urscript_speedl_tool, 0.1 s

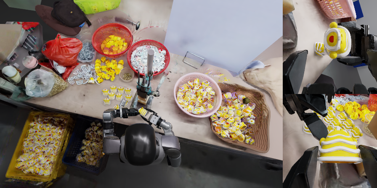R 25 998 247, -81 21 55, 50 -26 83, 47. L -20 997 250, 97 21 11, 23 -88 -42, 70. Camera 1113, 1 94 35, 100 -1 0

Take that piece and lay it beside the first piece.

speedl(in_tool([-0.004, 0.005, -0.062, -0.02, -0.04, 0.02]), a=5) # right
rq_move(241) # right
speedl(in_tool([0.003, -0.021, -0.081, 0.29, -0.12, 0.17]), a=5) # left
rq_move(24) # left
